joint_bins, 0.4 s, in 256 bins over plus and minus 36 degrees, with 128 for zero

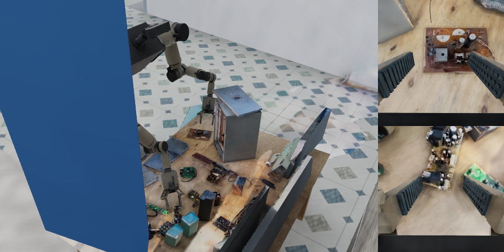R joints -3 97 141 32 35 -51 -47, 517 -314 14, 43 -33 -84, -61 -79 0, 59. L joints 35 80 -75 -91 -37 79 55, 300 342 67, 18 -49 -85, -94 -34 -1, 75. Camera 1230 -1235 1304, -46 68 -56, 83 56 0

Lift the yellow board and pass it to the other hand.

129 126 126 135 127 126 133 197 128 128 128 128 128 128 128 255
